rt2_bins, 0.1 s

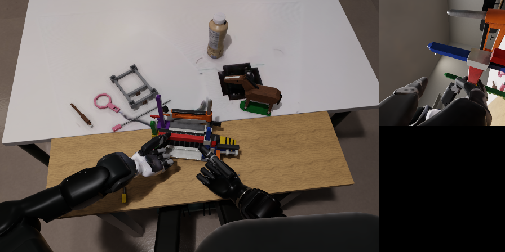R 399 9 166, 71 58 40, 41 12 -90, 41, tips -1 86 173, -2 145 179, -14 100 120, -32 100 120, -50 102 118. L 459 94 125, 72 -70 2, 0 -3 -100, 21, tips -1 102 163, -4 141 174, 7 102 116, 26 106 115, 44 111 111. Camera 117 64 872, 44 -3 -90, -8 -100 0

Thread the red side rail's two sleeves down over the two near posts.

0 131 134 121 128 137 133 155 128 128 128 128 128 128 128 128 128 128 128 128 128 128 128 128 128 128 128 128 128 255 128 128 128 128 128 128 128 128 128 128 128 128 128 128 128
